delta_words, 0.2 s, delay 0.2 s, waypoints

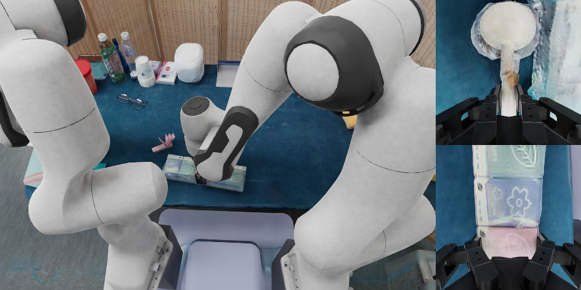R -53 824 462, 3 100 0, -20 0 -98, 64. L -572 808 564, 0 100 1, -25 1 -97, 19. Camera 854, -1 82 57, 100 1 0

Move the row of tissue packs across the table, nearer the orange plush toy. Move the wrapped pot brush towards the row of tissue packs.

R up 45 away 6 tipleft 1 close 40 L right 9 up 20 away 16 tipnear 1 close 19
